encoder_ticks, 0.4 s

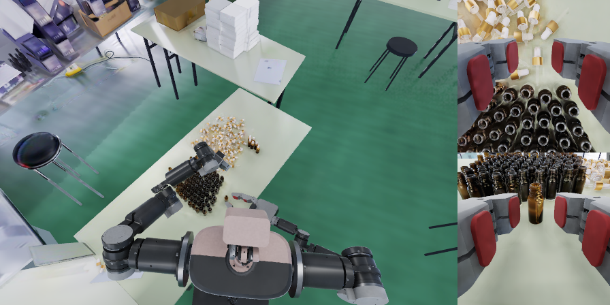R joints -105 73 -154 99 -41 -7 -145, 358 50 40, 44 84 -32, 88 -47 -3, 49. L joints -141 -108 142 -66 -21 91 -19, 558 110 82, 32 -19 -93, -63 -77 -7, 48. Camera -89 38 1300, 51 3 -86, 8 -100 1
855,2879,293,3170,1586,1972,402,49,440,817,3659,1292,1809,3082,1830,48

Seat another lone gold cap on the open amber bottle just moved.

855,2879,293,3170,1586,1972,402,48,446,832,3689,1298,1794,3056,1819,48
